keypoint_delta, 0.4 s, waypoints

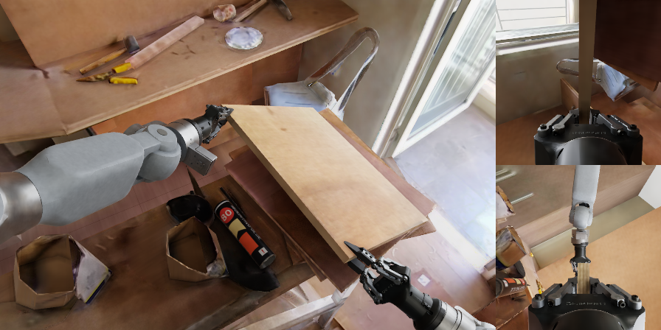R 187 654 291, -77 -20 61, 43 -87 25, 17. L -44 643 641, 44 44 78, -42 87 -26, 17. Camera 869, 0 80 60, 100 0 0

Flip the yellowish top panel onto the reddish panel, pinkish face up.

R581393492496505490485543495 L525371407408544478399580486
